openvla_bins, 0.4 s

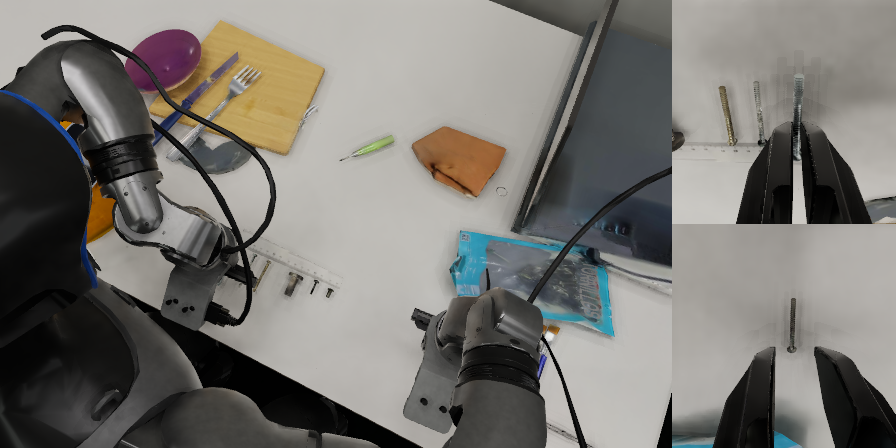R 125 152 712, 0 35 94, -93 -36 13, 21. L -136 48 763, 5 21 98, -92 -38 13, 4. Camera 756, 0 -35 -94

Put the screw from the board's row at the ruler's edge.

128 128 128 128 128 128 72 128 130 134 128 128 127 0
